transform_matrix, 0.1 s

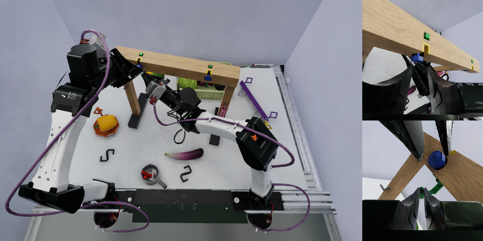R 375 149 341, 48 80 36, 50 -59 63, 9. L 332 166 408, 84 -43 -33, -12 -74 66, 31. Camera -172 21 944, 51 -1 -86, 0 -100 1
right matrix: -0.721 0.500 0.480 0.375 0.123 -0.590 0.798 0.149 0.682 0.634 0.363 0.341; gripper: 0.009
left matrix: 0.530 -0.122 0.839 0.332 0.515 -0.740 -0.433 0.166 0.673 0.662 -0.329 0.408; gripper: 0.031

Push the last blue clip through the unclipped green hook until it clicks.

right gripper: 0.000
left matrix: 0.419 -0.083 0.904 0.329 0.566 -0.755 -0.332 0.175 0.710 0.651 -0.269 0.409; gripper: 0.030
